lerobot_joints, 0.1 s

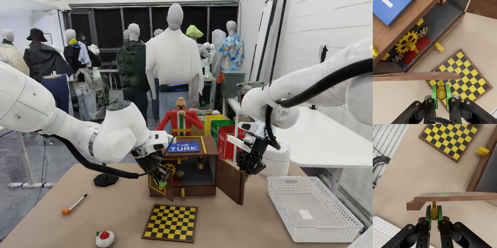R joints 10 -3 2 -126 25 113 -118, 459 -227 143, -20 36 -91, 87 48 0, 14. L joints -51 -12 14 -143 3 155 3, 433 76 143, 30 -27 -92, -65 -76 1, 14. Camera -309 -22 623, 94 0 -33, 0 -100 -1
{"right_j1.pos": 9.7, "right_j2.pos": -3.3, "right_j3.pos": 1.7, "right_j4.pos": -125.7, "right_j5.pos": 25.2, "right_j6.pos": 113.0, "right_j7.pos": -117.9, "right_grip.pos": 17, "left_j1.pos": -51.2, "left_j2.pos": -12.5, "left_j3.pos": 14.2, "left_j4.pos": -142.9, "left_j5.pos": 3.0, "left_j6.pos": 154.6, "left_j7.pos": 2.8, "left_grip.pos": 17}

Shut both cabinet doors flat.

{"right_j1.pos": 9.7, "right_j2.pos": -3.3, "right_j3.pos": 1.7, "right_j4.pos": -125.7, "right_j5.pos": 25.2, "right_j6.pos": 113.0, "right_j7.pos": -117.9, "right_grip.pos": 0, "left_j1.pos": -47.8, "left_j2.pos": -8.7, "left_j3.pos": 9.5, "left_j4.pos": -139.2, "left_j5.pos": 10.2, "left_j6.pos": 154.5, "left_j7.pos": -14.0, "left_grip.pos": 0}
